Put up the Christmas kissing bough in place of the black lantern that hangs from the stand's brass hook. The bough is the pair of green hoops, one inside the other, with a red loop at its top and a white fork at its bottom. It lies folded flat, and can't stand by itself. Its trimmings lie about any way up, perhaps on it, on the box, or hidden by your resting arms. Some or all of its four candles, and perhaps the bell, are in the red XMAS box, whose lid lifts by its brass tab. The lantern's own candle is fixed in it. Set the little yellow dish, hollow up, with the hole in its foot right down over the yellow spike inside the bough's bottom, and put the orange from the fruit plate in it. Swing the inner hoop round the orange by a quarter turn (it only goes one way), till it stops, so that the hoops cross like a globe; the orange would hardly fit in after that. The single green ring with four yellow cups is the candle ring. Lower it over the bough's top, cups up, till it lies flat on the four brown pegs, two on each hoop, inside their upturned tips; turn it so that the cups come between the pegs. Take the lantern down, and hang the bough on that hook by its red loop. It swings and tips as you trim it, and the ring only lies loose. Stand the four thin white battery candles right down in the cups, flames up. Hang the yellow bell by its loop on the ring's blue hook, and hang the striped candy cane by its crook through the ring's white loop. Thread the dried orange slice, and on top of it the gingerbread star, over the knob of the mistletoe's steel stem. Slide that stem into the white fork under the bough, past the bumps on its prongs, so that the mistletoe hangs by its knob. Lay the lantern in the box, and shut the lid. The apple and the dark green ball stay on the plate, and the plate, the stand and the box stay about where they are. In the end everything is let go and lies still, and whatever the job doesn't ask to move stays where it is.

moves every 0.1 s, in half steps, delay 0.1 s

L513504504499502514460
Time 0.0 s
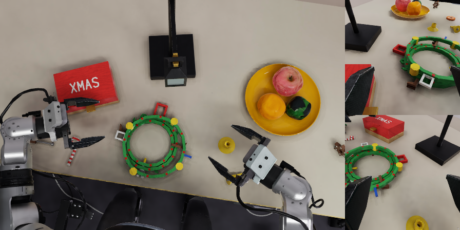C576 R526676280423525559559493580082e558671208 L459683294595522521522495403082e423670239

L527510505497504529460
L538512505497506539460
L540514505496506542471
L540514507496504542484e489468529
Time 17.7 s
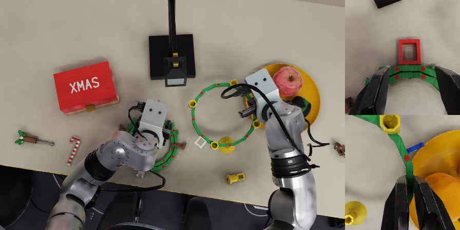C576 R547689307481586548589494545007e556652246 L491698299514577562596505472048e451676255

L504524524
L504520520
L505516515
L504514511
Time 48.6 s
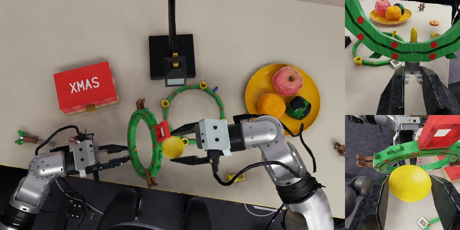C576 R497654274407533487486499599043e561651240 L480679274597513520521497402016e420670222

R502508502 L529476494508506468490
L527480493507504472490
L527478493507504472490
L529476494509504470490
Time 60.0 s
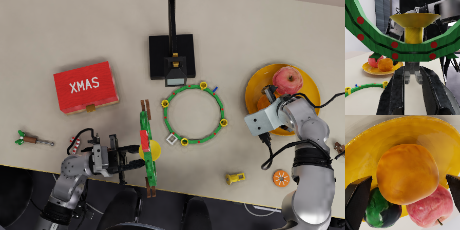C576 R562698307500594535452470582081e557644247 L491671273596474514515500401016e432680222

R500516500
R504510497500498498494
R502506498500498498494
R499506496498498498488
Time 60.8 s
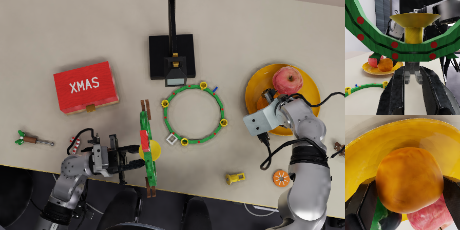C576 R562699307501594535451470582060e556645248 L491671273596474514515500401016e432680222

R502502498498500500488
R498500500500500500488
R498500500500500500494
R498500500500500500494
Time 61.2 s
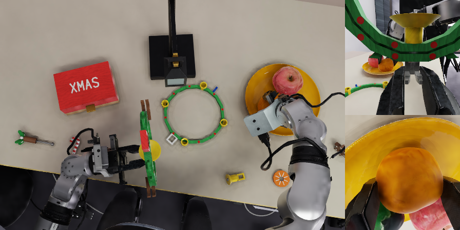C576 R562700306501594534451471582058e556645248 L491671273596474514515500401016e432680222

R500500500500500500494
R500500500500500500504
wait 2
R497470494
R494440491
R471422487496500513500
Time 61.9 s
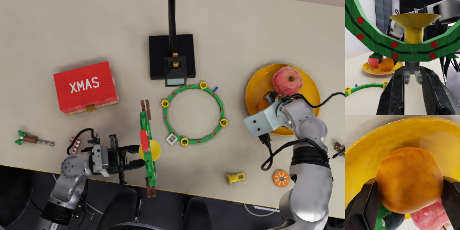C576 R563694305503595532451473583058e558643246 L491671273596474514515500401016e432680222

R452424485493498526500
R445440478488500535500
R439452477485500541500
R437458477484500544500
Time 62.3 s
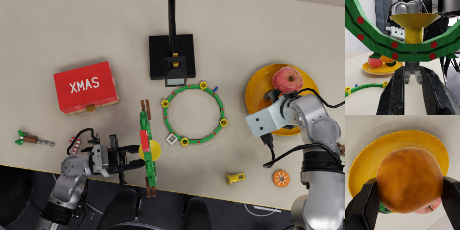C576 R555685300486596524457472586058e560640245 L491671273596474514515500401016e432680222

R437456479484500546500
R437456479484498546500
R437456477484498546500
R439456477484500544500
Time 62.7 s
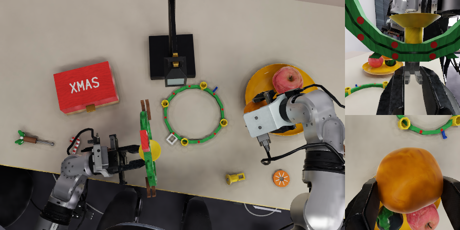C576 R547680296465593514463473589058e560639245 L491671273596474514515500401016e432680222

R437454477484500544500
R438456475482500544500
R440456475482502546500
R442456474482502546500e507490493
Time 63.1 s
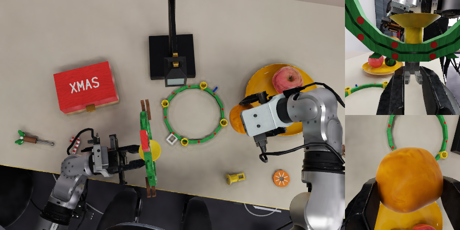C576 R537673292444582504470475592058e560639244 L491671273596474514515500401016e432680222

R442456474482500546500e506486491
R442458474482500544500
R440460475480500545500
R440456475482502544500
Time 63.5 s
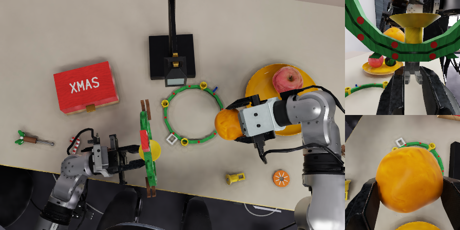C576 R528667287425566495476480595058e561638243 L491671273596474514515500401016e432680222

R442456474482502544500
R443452476482502544500
R443450476482500546500
R445450476482502546500
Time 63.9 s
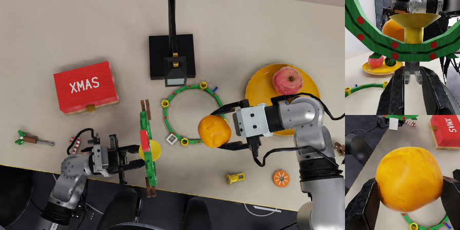C576 R517660282410542488481488598058e563640241 L491671273596474514515500401016e432680222

R445450476484502544500
R445448476484502544500
R445448476484500544500
R447450476482500544500
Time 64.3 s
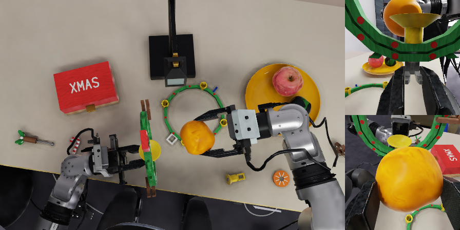C576 R508654277403518485484495599058e564643239 L491671273596474514515500401016e432680222

R447448476482500546500
R464462484490500532500
R482474493497500517500
R496484501501502506500
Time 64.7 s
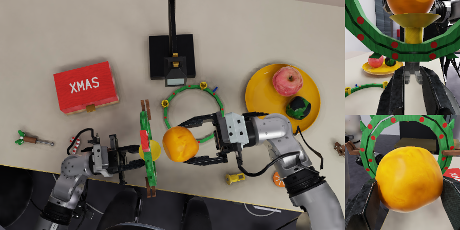C576 R502650274401502485485500599058e564645238 L491671273596474514515500401016e432680222

R498488500
R498488500
R500490502
R500492502
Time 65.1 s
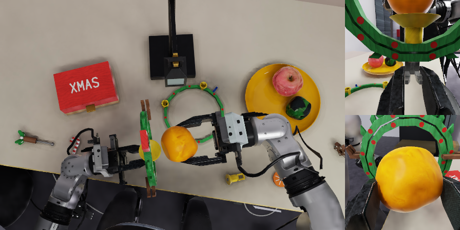C576 R502649274401501485485499599058e564645238 L491671273596474514515500401016e432680222

R500496500
hold
hold
hold
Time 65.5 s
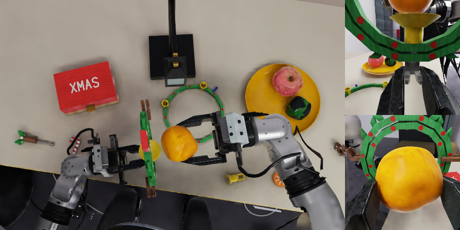C576 R502648274401501485485499599058e564645238 L491671273596474514515500401016e432680222

hold
R479500498
R460502495
R449502491
R451506491
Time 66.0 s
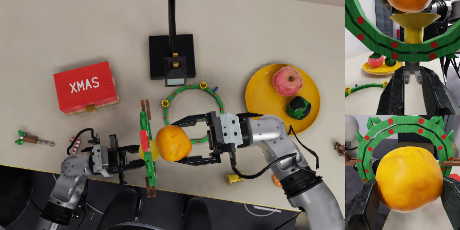C576 R497648274401499486486499599058e563645239 L491671273596474514515500401016e432680222

R460506491
R475506495
R478506494
R481508495
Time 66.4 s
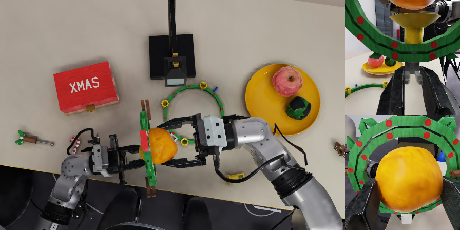C576 R492648273401500487487500599058e562646241 L491671273596474514515500401016e432680222

R478508494
R478508494
R485506495
R491512496
